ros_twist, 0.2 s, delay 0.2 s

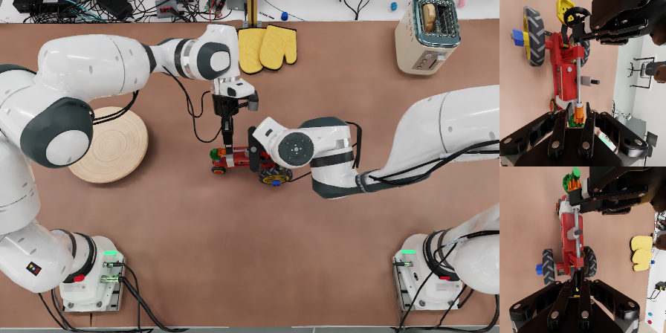R 316 -61 155, 43 4 -90, 90 5 43, 12. L 315 89 159, -67 -2 -74, -74 -4 67, 35. Camera -84 15 1045, 36 1 -93, -1 -100 -1

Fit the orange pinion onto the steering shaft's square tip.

right_twist: {linear: {x: 0.000, y: 0.000, z: 0.000}, angular: {x: 0.00, y: 0.00, z: 0.00}}
right_gripper: {position: 0.000}
left_twist: {linear: {x: -0.001, y: 0.060, z: 0.174}, angular: {x: 0.35, y: -0.08, z: 0.67}}
left_gripper: {position: 0.000}
